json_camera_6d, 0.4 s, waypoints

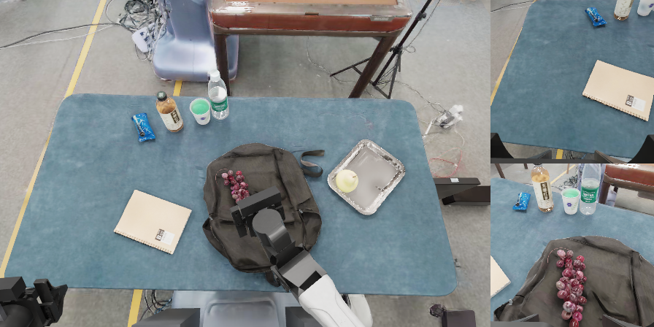R 20 125 714, -34 -50 79, 92 -37 16, 74. L -426 281 575, -11 -40 91, 99 -4 10, 50. Camera 878, 0 -38 -92
{"right": {"position": [0.020, 0.125, 0.714], "rotation": [-0.214, -0.780, -0.588, 0.915, -0.370, 0.158], "gripper": 0.074}, "left": {"position": [-0.426, 0.281, 0.575], "rotation": [-0.003, -0.917, -0.398, 0.994, -0.045, 0.096], "gripper": 0.050}}

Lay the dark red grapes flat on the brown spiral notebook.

{"right": {"position": [-0.005, 0.099, 0.817], "rotation": [-0.045, -0.859, -0.510, 0.878, -0.278, 0.391], "gripper": 0.074}, "left": {"position": [-0.426, 0.281, 0.575], "rotation": [-0.004, -0.918, -0.398, 0.994, -0.045, 0.095], "gripper": 0.050}}
